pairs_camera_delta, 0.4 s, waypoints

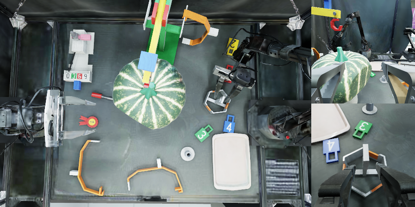R 256 -23 798, -34 84 43, -92 -38 3, 34. L -173 37 557, 100 -1 -1, 1 99 -10, 63. Camera 853, 0 -9 -100

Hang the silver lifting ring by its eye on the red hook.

R: position x=-4 y=+15 z=+16 rotation rx=-1.6 ry=+0.1 rz=+0.2 grip=-34 | L: position x=+0 y=+0 z=-1 rotation rx=+0.0 ry=+0.1 rz=+0.0
